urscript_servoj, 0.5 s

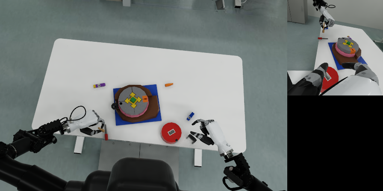R joints 50 -86 -15 115 -47 -39 44, 303 -233 211, 17 92 -34, 97 -10 21, 26, tips 13 127 187, 15 173 205, -4 127 155, -24 136 149, -45 144 144. L joints -68 67 26 -101 81 26 -30, 283 181 96, -29 -77 -56, 92 -39 6, 7, tips 17 114 198, 13 157 212, 23 124 157, 41 135 149, 59 146 140. Camera 66 -23 1223, 34 1 -94, 9 -100 2
servoj([0.8721, -1.5087, -0.2630, 2.0110, -0.8256, -0.6890, 0.7728]) # right
rq_move(186) # right
set_thumb([0.013, 0.127, 0.187]) # right
set_index([0.015, 0.173, 0.205]) # right
set_middle([-0.004, 0.127, 0.155]) # right
set_ring([-0.024, 0.136, 0.149]) # right
set_little([-0.045, 0.144, 0.144]) # right
servoj([-1.1921, 1.1772, 0.4623, -1.7654, 1.4119, 0.4483, -0.5245]) # left
rq_move(237) # left
set_thumb([0.017, 0.114, 0.198]) # left
set_index([0.013, 0.157, 0.212]) # left
set_middle([0.023, 0.124, 0.157]) # left
set_ring([0.041, 0.135, 0.149]) # left
set_little([0.059, 0.146, 0.140]) # left

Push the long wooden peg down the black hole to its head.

servoj([-0.3180, -0.9161, 1.0212, 1.8805, -0.8411, -0.1348, 0.7733]) # right
rq_move(187) # right
servoj([-1.0442, 1.0601, 0.2609, -1.8301, 1.2350, 0.5293, -0.5945]) # left
rq_move(255) # left
